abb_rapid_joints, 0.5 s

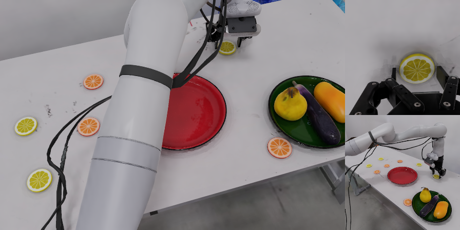R joints 25 91 156 -27 -69 -87 -140, 760 13 15, 20 5 -98, -26 97 0, 67. Camera -2 3 707, 56 15 -81, 19 -98 -4
MoveAbsJ [25.0,90.7,156.3,-27.0,-68.6,-86.5,-139.7], vmax, fine, tool0;
g_MoveTo 67.4;

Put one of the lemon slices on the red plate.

MoveAbsJ [24.5,90.4,156.1,-27.7,-68.7,-85.8,-139.3], vmax, fine, tool0;
g_MoveTo 68.1;
